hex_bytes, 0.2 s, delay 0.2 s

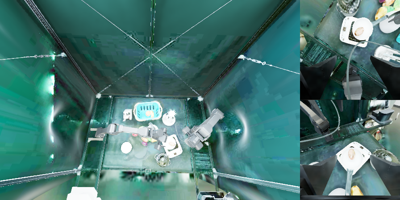R 165 1092 141, 75 62 -22, -35 9 -93, 86. L 343 1045 147, -17 98 -7, -58 -4 81, 86. Camera 1262, 2 90 44, 100 -2 0

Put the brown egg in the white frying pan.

done
